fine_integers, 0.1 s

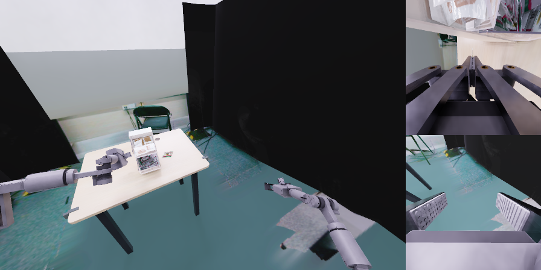R 610 -433 -32, 75 0 -66, 1 -100 1, 81. L 668 467 154, 74 30 -61, -50 -35 -79, 0. Base. Camera 49 -3 705, 84 1 -54, 0 -100 -1
61022,-43287,-3225,28562,213,12995,8060,66761,46700,15406,-20109,11619,-7096,0,0,0,0

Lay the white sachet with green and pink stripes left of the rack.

61030,-43273,-3228,28557,199,12993,8060,68775,49378,11746,-19114,11515,-7587,0,0,0,1
